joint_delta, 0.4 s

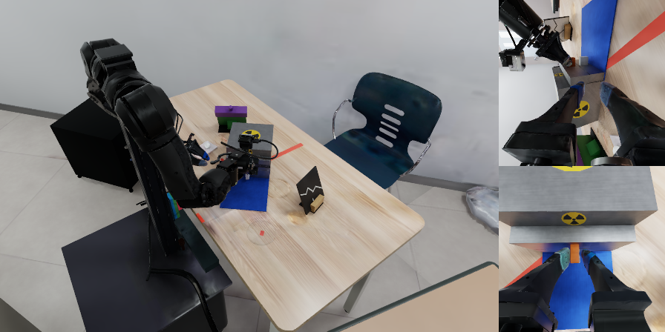R joints 14 24 -36 75 20 20 -26, 321 -37 74, 47 54 -70, 75 -66 0, 17. L joints 3 -44 58 84 62 20 -1, 209 60 78, 61 -68 -41, -32 26 -91, 22. Camera -124 -718 825, 41 61 -68, 83 -56 0

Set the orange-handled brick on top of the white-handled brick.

R503499497495498504498517 L500500500500500500500499
